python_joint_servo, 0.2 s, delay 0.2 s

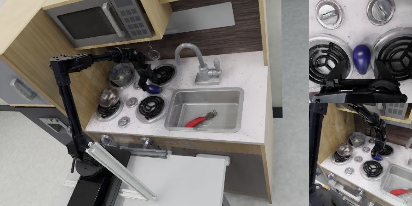R joints -6 31 8 1 51 88, 363 -37 62, 0 1 -100, 100 -9 0, 49. Camera -206 -498 700, 53 46 -72, 26 -89 -37
arm.servo_j([-0.108, 0.539, 0.142, 0.022, 0.892, 1.529])
arm.gripper.move(0.049)

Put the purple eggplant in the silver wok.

arm.servo_j([-0.106, 0.611, 0.138, 0.018, 0.824, 1.534])
arm.gripper.move(0.050)
